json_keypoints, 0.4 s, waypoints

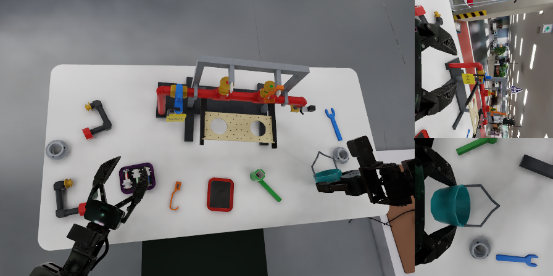R 346 -350 58, 14 3 -99, 26 -96 0, 83. L 419 268 180, 90 -43 -10, -44 -90 -1, 65. Camera 306 191 850, 24 -17 -95, -7 -98 16
{"right": {"points": [329.9, -354.4, 177.0, 332.9, -300.9, 58.0, 360.0, -400.0, 58.4]}, "left": {"points": [311.9, 319.8, 192.6, 400.9, 229.8, 179.7, 437.8, 306.0, 180.3]}}

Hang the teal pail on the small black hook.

{"right": {"points": [341.3, -317.0, 168.4, 402.5, -274.1, 66.8, 414.7, -350.7, 71.5]}, "left": {"points": [311.8, 319.7, 192.4, 400.6, 229.4, 179.5, 437.8, 306.1, 180.2]}}
